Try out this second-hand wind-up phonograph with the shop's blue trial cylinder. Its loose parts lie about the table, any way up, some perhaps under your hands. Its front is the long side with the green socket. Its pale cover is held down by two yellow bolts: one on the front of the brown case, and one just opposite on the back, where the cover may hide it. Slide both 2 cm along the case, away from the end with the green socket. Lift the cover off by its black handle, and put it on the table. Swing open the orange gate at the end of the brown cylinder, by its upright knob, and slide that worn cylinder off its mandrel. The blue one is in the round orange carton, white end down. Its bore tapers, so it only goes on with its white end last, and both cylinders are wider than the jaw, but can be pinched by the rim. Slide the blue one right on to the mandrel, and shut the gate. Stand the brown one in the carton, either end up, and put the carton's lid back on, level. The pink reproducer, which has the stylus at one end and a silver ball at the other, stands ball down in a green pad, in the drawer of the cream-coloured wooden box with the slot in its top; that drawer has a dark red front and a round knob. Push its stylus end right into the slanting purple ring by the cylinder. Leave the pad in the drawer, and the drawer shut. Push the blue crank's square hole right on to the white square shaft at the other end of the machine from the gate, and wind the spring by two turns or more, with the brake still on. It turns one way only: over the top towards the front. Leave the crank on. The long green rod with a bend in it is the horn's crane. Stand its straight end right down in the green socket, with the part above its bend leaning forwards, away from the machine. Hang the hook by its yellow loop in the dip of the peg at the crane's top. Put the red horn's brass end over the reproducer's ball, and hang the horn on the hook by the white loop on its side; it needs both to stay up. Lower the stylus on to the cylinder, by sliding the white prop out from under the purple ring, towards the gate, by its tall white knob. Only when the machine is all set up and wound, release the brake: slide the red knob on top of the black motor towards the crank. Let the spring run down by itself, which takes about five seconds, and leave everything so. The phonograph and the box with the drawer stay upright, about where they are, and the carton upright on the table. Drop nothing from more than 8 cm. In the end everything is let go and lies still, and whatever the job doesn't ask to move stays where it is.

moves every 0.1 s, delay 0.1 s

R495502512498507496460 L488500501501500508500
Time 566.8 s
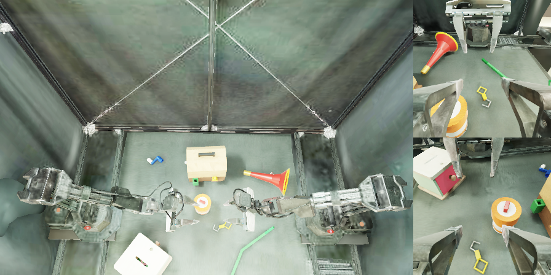C563 R522765301417556502493493401051 L499762300595531494505504600051

R491505524497514492460 L476500501501500516500
R486503531496519492463 L468495502502499520500
R484501533497520492482 L467491502502499520500
R484500532499520493500 L466487501502500519500
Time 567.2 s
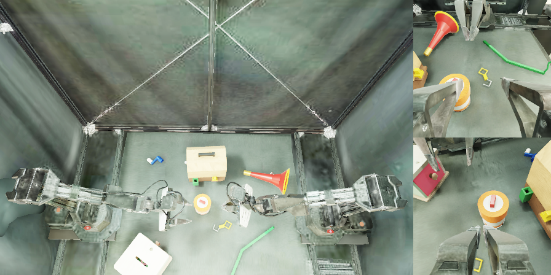C563 R520768308425565512475489404002 L490764301586550496503503600051

R485501530499520493500 L464487500501500520500
R487501528499520494500 L462485500501500519500
R488501527500520495500 L461485501501500519500
R490498518501513497500 L474487500501501512500
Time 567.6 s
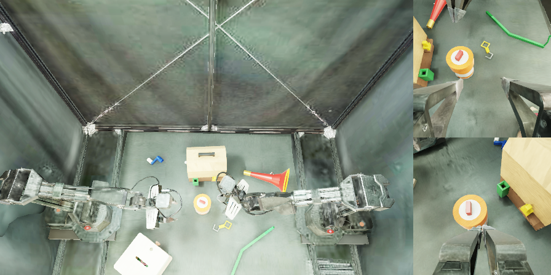C563 R516772318438573528450490414000 L476762302570571498501502600051

R491498516501513497500 L474486501500501512500
R490498516500515498500 L469485501501501514500
R492498514501513499500 L473486502501500511500
R491498513502513499500 L471486503501500512500
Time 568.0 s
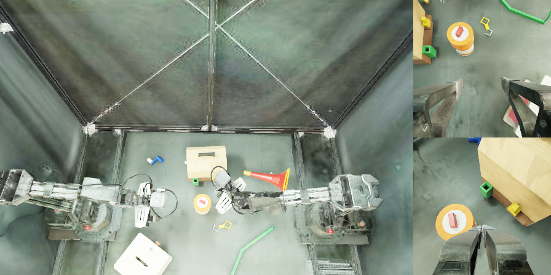C563 R514774324448577538434493425000 L464760302556583497502502600051

R491499513502515499500 L468484503501499514500
R492498510502513499500 L472485503501500512500
R492498509502513499500 L470484504501500512500
R491498510502515500500 L467483504501500514500
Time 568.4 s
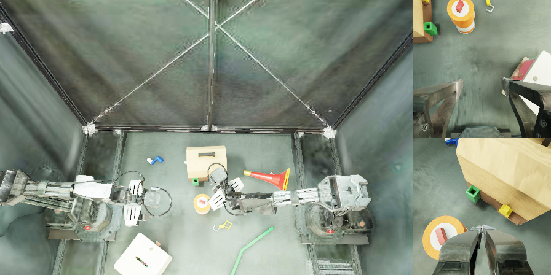C563 R512777329459578547421496439000 L453757303541591498502501600051

R493497508502513500500 L471484504501500512500
R493498509503515500500 L484488502500500507500
R492499509504518500500 L495492501
R493501509504520500500 L501494500
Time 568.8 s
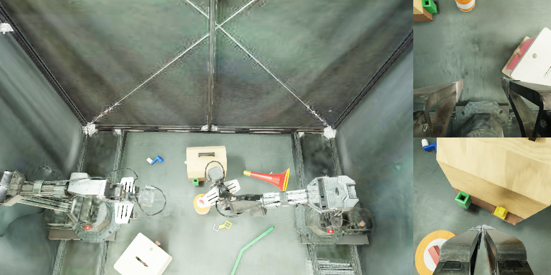C563 R511780332471578555410498456000 L444754303528596499502501600051

R493500509505521501500 L502495500
R494500509505521501500 L503495500
R495500509505521501500 L502495500
R495499509506521502500 L502496500
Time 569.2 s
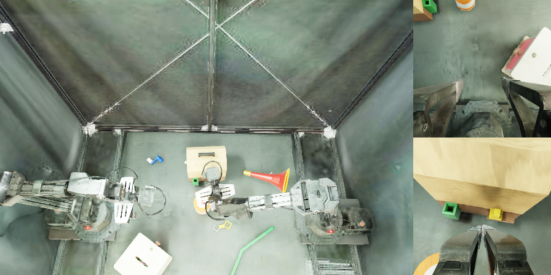C563 R510784336489576564402501482000 L444753304528596499502501600051

R496499507506522502500 L501498500
R497500508505519502500
R498499509504515502500
R498496508503509502500
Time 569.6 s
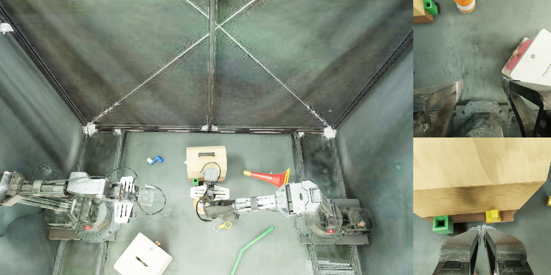C563 R510788338507573568400502507000 L445752304529596499502501600051

R498494509503505502500
R499494510502502503500
R498495510502501503500
R499494510
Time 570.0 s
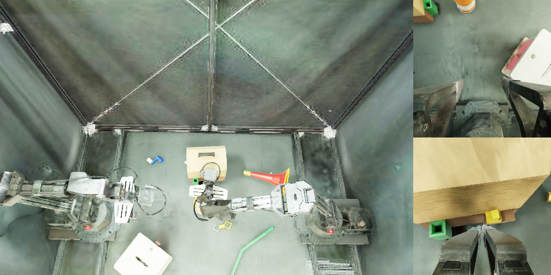C563 R510790340510572568401502513000 L445752304528596499502501600051

R500496510
R500496509
R500494507
R500492505
